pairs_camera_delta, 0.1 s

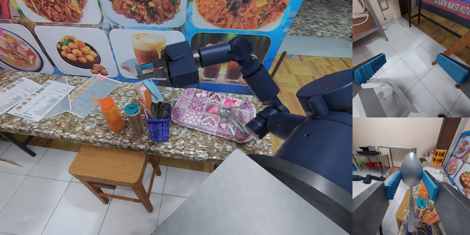R -104 -138 510, -98 21 5, -13 -78 62, 38. L -648 536 651, -51 1 86, 75 -49 44, 91. Base. Head -42 50. Camera 682, -1 -65 -76

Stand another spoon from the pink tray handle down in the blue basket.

R: position x=+4 y=-1 z=+7 rotation rx=-0.4 ry=-3.0 rz=+3.1 grip=-38 | L: position x=+0 y=+0 z=+0 | base forward=+0 left=+0 turn_left=+0.0 | head pan=+0.2 tilt=-0.1
